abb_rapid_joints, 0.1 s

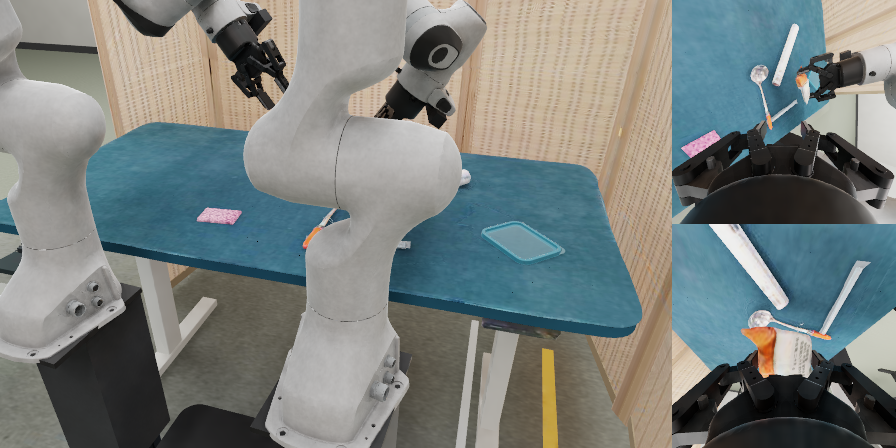R joints 2 2 -2 -137 44 126 -3, 464 -138 169, -7 56 -83, -95 -28 -11, 77. L joints -2 -14 -7 -141 -49 119 -12, 420 50 275, -7 -64 -77, -22 -74 63, 55. Camera -536 -428 576, 82 30 -50, 34 -94 0
T_ROB_R: MoveAbsJ [2.5,2.1,-1.8,-137.1,43.6,125.7,-3.4], vmax, fine, tool0;
T_ROB_R: g_MoveTo 77.0;
T_ROB_L: MoveAbsJ [-2.0,-13.8,-6.8,-141.2,-49.0,118.8,-11.9], vmax, fine, tool0;
T_ROB_L: g_MoveTo 55.1;

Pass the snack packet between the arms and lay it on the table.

T_ROB_R: MoveAbsJ [3.9,-0.1,-0.3,-139.8,51.2,125.3,1.0], vmax, fine, tool0;
T_ROB_L: MoveAbsJ [-3.4,-12.5,-8.4,-142.9,-57.2,124.5,-17.8], vmax, fine, tool0;
T_ROB_L: g_MoveTo 55.0;
